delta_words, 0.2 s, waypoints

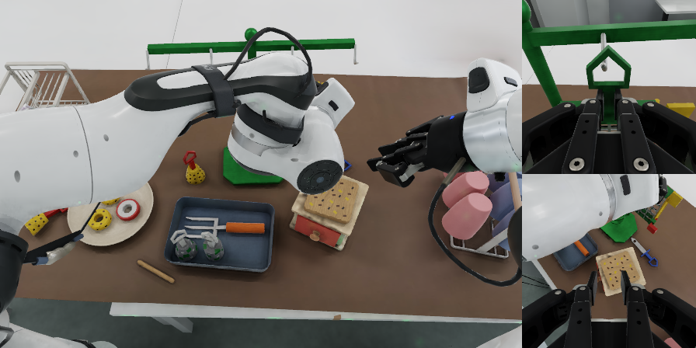R 194 462 314, -42 82 39, 68 0 74, 32. L 73 543 581, -3 33 94, 100 4 2, 13. Camera 856, 0 85 52, 100 0 0

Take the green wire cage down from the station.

R left 7 down 3 L left 17 up 13 near 42 cw 6 tipleft 1 close 13
